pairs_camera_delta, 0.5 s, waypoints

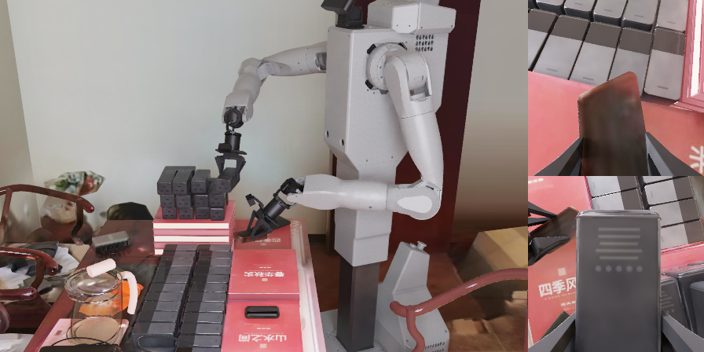R -126 -1 2041, -9 99 -9, -98 -7 21, 54. L -43 198 1973, -68 72 11, -23 -35 91, 45. Camera 996, 0 -94 -34

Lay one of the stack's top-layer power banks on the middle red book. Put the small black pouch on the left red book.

R: position x=+77 y=+89 z=-143 rotation rx=+0.1 ry=-5.3 rz=-2.0 grip=-40 | L: position x=+17 y=+64 z=-189 rotation rx=-0.4 ry=+15.1 rz=+5.7 grip=-44
